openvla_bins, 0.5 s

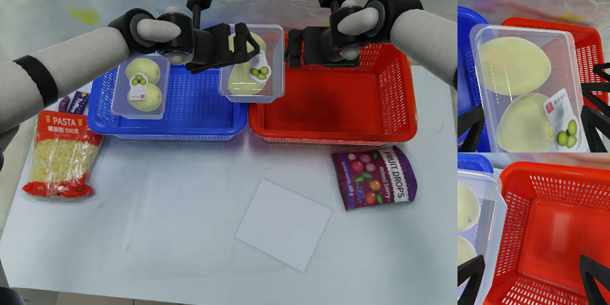R 158 -192 744, -26 -4 96, 96 -7 26, 88. L 15 -193 730, 64 -9 76, 77 -3 -64, 90. Camera 826, -5 -38 -93

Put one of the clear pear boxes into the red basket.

177 131 124 129 139 136 255 175 129 123 129 140 121 255
